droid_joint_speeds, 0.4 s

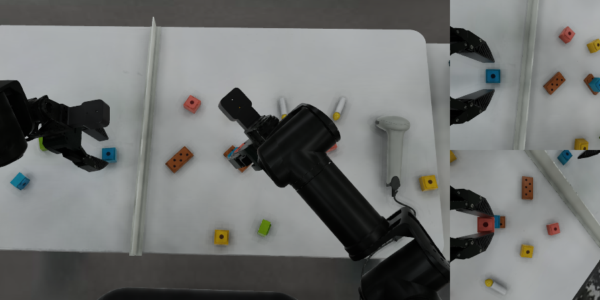R joints -41 -16 43 -90 -16 79 16, 467 -58 66, 24 25 -94, 72 -70 0, 31. L joints -85 45 -117 -66 36 5 -41, 470 267 42, 2 -34 -94, -100 -8 0, 55. Camera 116 -23 1155, 31 1 -95, 2 -100 0

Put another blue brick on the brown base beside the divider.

[-0.08, 0.03, 0.11, 0.20, -0.22, -0.14, -0.19, 0.81, 0.13, -0.13, 0.02, 0.23, 0.01, -0.10, 0.02, 0.43]
